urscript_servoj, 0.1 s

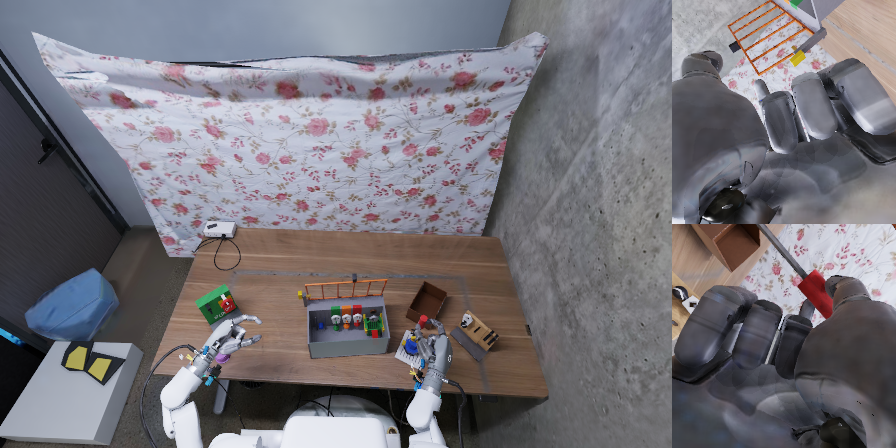R joints -104 -14 -1 -145 -15 -15 -33, 419 -273 248, 87 38 -32, -41 91 -1, 18, tips -49 -147 232, -48 -174 232, -22 -137 133, -3 -139 130, 16 -145 125. L joints 85 4 -41 -128 -14 -2 -56, 360 254 302, 10 -96 -25, 97 15 -19, 40, tips -78 138 222, -77 187 222, -35 144 124, -15 144 123, 4 153 118. Camera -81 -19 1332, 65 3 -76, 3 -100 -2
servoj([-1.8233, -0.2488, -0.0162, -2.5388, -0.2609, -0.2632, -0.5703]) # right
rq_move(205) # right
set_thumb([-0.049, -0.147, 0.232]) # right
set_index([-0.048, -0.174, 0.232]) # right
set_middle([-0.022, -0.137, 0.133]) # right
set_ring([-0.003, -0.139, 0.130]) # right
set_little([0.016, -0.145, 0.125]) # right
servoj([1.4854, 0.0663, -0.7105, -2.2341, -0.2468, -0.0304, -0.9841]) # left
rq_move(146) # left
set_thumb([-0.078, 0.138, 0.222]) # left
set_index([-0.077, 0.187, 0.222]) # left
set_middle([-0.035, 0.144, 0.124]) # left
set_ring([-0.015, 0.144, 0.123]) # left
set_little([0.004, 0.153, 0.118]) # left

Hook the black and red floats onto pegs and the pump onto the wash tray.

servoj([-1.8193, -0.2480, -0.0203, -2.5034, -0.2585, -0.2330, -0.5810]) # right
rq_move(255) # right
rq_move(142) # left
set_thumb([-0.077, 0.139, 0.221]) # left
